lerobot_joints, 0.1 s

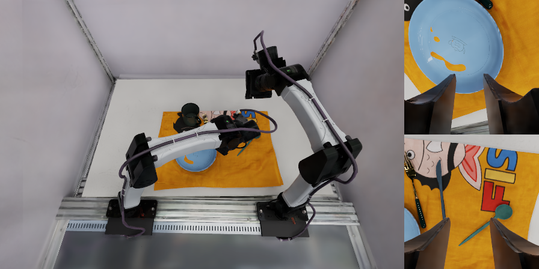R joints 20 99 106 -58 5 11, 404 -174 263, 62 12 -78, 13 -99 -5, 41. L joints -66 116 109 -70 -30 -28, 231 -32 162, 53 6 -85, -47 -81 -35, 31. Camera -111 15 850, 49 1 -87, 2 -100 0
{"right_j1.pos": 19.5, "right_j2.pos": 98.6, "right_j3.pos": 105.6, "right_j4.pos": -58.2, "right_j5.pos": 4.8, "right_j6.pos": 10.9, "right_grip.pos": 46, "left_j1.pos": -66.4, "left_j2.pos": 115.9, "left_j3.pos": 108.6, "left_j4.pos": -70.4, "left_j5.pos": -30.4, "left_j6.pos": -27.9, "left_grip.pos": 35}

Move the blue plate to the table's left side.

{"right_j1.pos": 19.5, "right_j2.pos": 98.6, "right_j3.pos": 105.6, "right_j4.pos": -58.2, "right_j5.pos": 4.8, "right_j6.pos": 10.9, "right_grip.pos": 45, "left_j1.pos": -68.9, "left_j2.pos": 119.7, "left_j3.pos": 107.0, "left_j4.pos": -70.4, "left_j5.pos": -31.1, "left_j6.pos": -28.9, "left_grip.pos": 33}
